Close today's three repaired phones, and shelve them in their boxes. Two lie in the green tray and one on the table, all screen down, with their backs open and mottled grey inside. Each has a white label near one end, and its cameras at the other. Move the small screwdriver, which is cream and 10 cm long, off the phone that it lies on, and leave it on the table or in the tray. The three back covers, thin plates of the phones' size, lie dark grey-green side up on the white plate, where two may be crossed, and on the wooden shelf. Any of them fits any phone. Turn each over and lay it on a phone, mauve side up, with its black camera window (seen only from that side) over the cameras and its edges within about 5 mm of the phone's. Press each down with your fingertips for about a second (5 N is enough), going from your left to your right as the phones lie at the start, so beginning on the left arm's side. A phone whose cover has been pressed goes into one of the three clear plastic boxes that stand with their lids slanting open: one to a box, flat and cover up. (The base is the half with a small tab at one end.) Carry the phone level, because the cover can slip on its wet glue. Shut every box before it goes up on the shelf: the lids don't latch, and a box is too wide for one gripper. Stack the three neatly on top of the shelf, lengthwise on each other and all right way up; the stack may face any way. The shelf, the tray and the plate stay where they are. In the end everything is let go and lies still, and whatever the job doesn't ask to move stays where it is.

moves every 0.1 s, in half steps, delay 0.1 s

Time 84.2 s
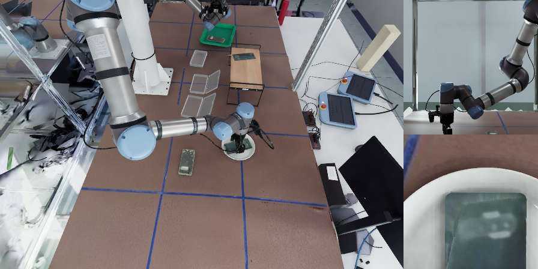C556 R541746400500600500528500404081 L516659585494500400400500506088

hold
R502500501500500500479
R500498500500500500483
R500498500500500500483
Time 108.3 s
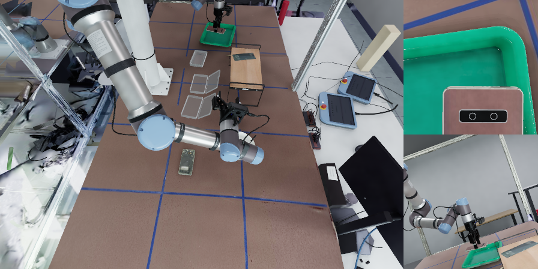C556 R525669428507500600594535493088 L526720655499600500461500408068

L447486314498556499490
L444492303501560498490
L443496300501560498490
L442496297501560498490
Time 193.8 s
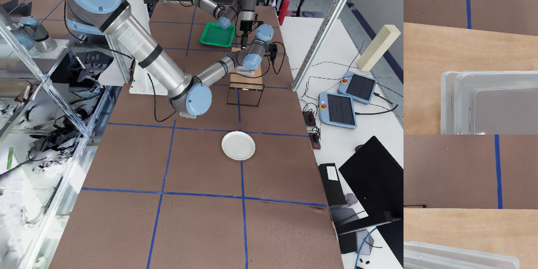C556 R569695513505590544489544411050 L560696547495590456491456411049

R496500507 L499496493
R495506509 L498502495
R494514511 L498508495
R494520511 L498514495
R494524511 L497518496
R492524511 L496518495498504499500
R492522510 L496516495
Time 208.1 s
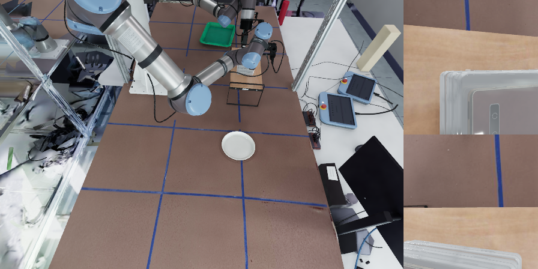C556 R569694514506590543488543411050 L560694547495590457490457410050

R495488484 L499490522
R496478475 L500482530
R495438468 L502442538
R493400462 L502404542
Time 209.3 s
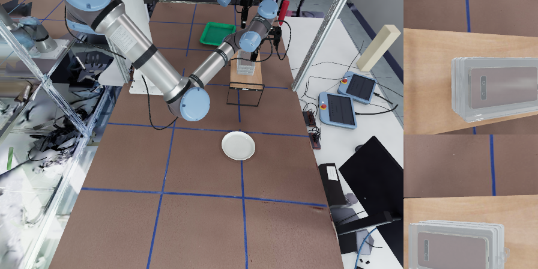C556 R563666502505591542489542410088 L556666560495591458489458410088

R495480493 L498484512
R497488496 L500492509
R499492497 L499496506
R498494499 L500498504
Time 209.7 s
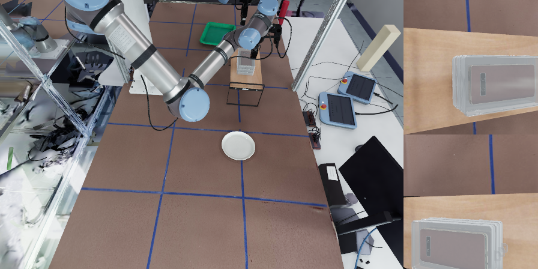C556 R562663501505591542488542410088 L556663561495591458489458410088

R500496500 L500498504
hold
hold
hold
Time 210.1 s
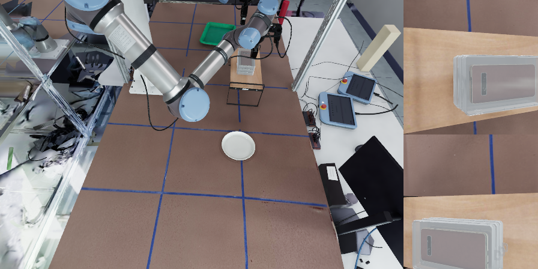C556 R562663500505591542489542410088 L556663562495591458489458410088

hold
hold
hold
hold
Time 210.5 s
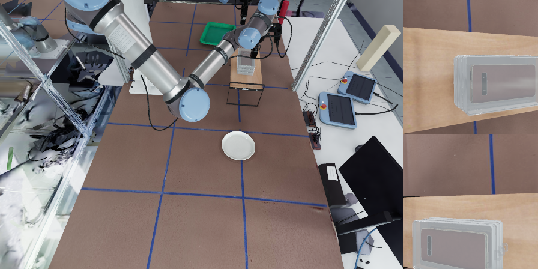C556 R562663500505591542488542410088 L556663562495591458489458410088

hold
hold
hold
hold
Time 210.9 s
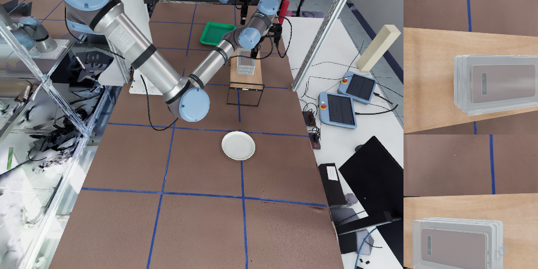C556 R562663500505591542489542410088 L556663562495591458489458410088

hold
hold
hold
hold
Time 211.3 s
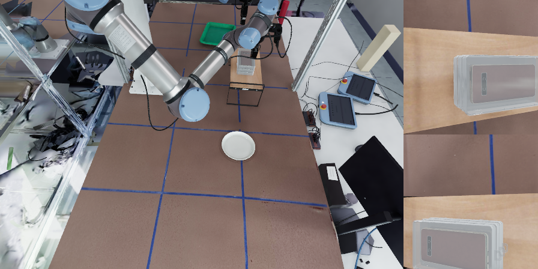C556 R562663500505591542489542410088 L556663562495591458489458410088

done
